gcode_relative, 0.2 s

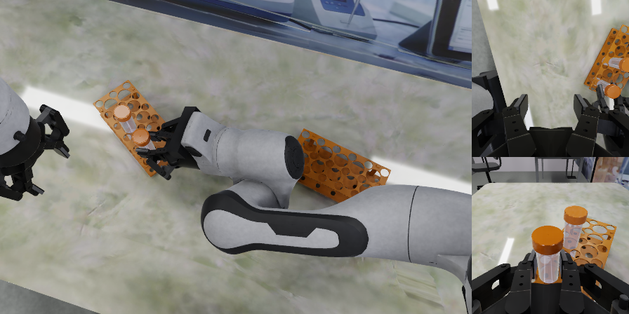R 440 225 96, 0 88 -47, 100 0 1, 27. L 292 292 275, 0 0 -100, 99 -16 0, 58. Camera 172 -50 872, 36 12 -93, 31 -95 0

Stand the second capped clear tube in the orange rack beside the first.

T1 G91 G1 X0.0 Y0.0 Z0.0 A0.1 B0.4 C0.2 S0.4
T2 G91 G1 X0.0 Y0.0 Z0.0 A0.0 B0.0 C0.0 S57.8
